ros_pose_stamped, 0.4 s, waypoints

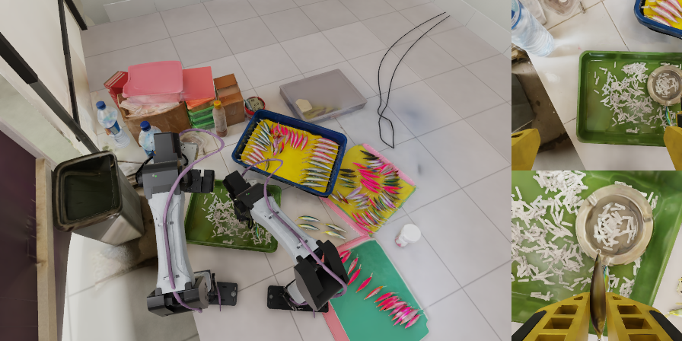R 249 21 135, 27 0 -96, 19 -98 6, 12. L 267 199 308, 45 2 -89, 1 -100 -1, 94. Camera -84 -6 994, 50 2 -87, 6 -100 1
right_pose: {position: {x: 0.2487, y: 0.0209, z: 0.1349}, orientation: {x: 0.986, y: 0.100, z: 0.133, w: 0.016}}
right_gripper: {position: 0.0117}
left_pose: {position: {x: 0.2670, y: 0.1992, z: 0.3080}, orientation: {x: -0.972, y: -0.005, z: -0.233, w: 0.008}}
left_gripper: {position: 0.0942}

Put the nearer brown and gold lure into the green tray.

right_pose: {position: {x: 0.2245, y: 0.0347, z: 0.1037}, orientation: {x: 0.980, y: 0.078, z: 0.181, w: -0.009}}
right_gripper: {position: 0.0068}
left_pose: {position: {x: 0.2670, y: 0.1992, z: 0.3081}, orientation: {x: -0.972, y: -0.005, z: -0.233, w: 0.008}}
left_gripper: {position: 0.0944}
